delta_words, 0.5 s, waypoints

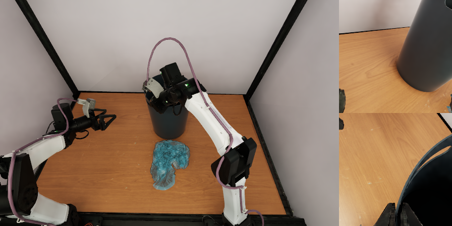R -64 533 474, -59 73 35, 49 -3 87, 7. L -277 615 481, 72 27 64, 69 -37 -62, 90. Camera 811, 1 78 63, 100 -1 0

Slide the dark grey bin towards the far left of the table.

R left 9 up 1 away 2 tipaway 1 ccw 2 tipleft 1 close 7 L right 3 up 19 away 4 tipaway 6 cw 4
